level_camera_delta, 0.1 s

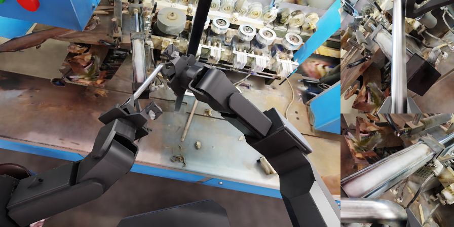R 22 422 356, -64 45 63, 57 -28 77, 15. L -58 421 242, 11 32 94, 67 67 -31, 14. Camera 766, 8 89 44, 100 -9 0

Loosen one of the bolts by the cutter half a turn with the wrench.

R501498500501500501485 L500500500500500500486
